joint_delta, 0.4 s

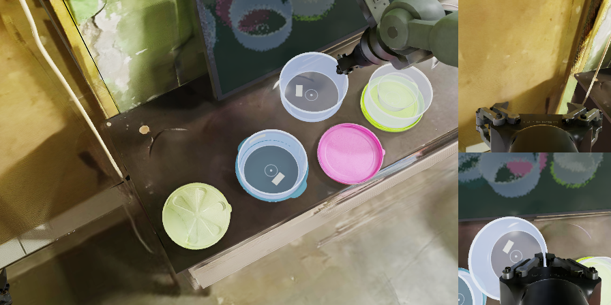R joints 34 27 -105 86 118 -34 16, 528 -436 134, 34 2 -94, -1 -100 -3, 6. L joints 116 -43 -60 -125 -50 33 5, 419 346 228, 78 -21 -58, -26 -97 0, 102. Camera 108 32 1093, 34 -17 -92, -44 -90 0

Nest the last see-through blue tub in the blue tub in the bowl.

R591467471654572510642494
